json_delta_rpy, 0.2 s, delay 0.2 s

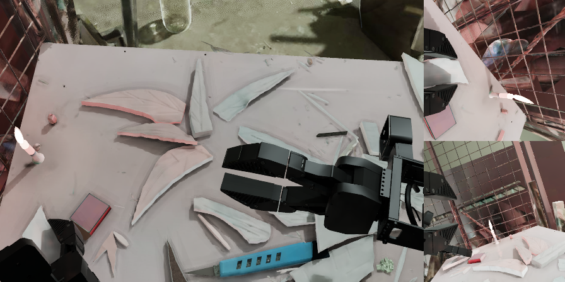R 402 40 179, 16 99 -4, -28 0 -96, 42. L 342 312 18, 58 52 -62, 67 -75 0, 44. Camera 156 46 777, 43 3 -90, 7 -100 0

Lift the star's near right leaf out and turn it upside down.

{"left": {"position": {"x": 6.0, "y": -11.5, "z": 35.3}, "rotation": {"roll": -3.6, "pitch": -1.3, "yaw": -0.8}, "grip": 0.35}}
